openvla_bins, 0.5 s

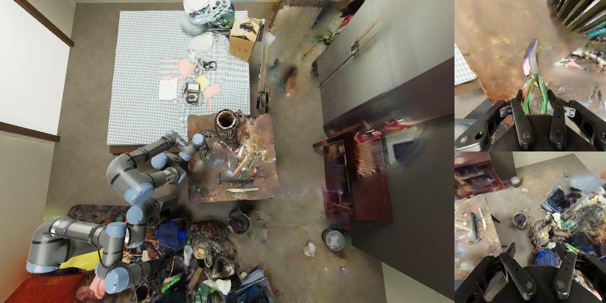R -278 576 882, 45 32 83, -36 92 -16, 87. L -181 -29 1365, 0 15 99, 96 29 -4, 60. Camera 1391, 0 -15 -99

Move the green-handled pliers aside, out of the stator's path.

128 128 128 128 128 128 254 128 131 146 128 128 128 55
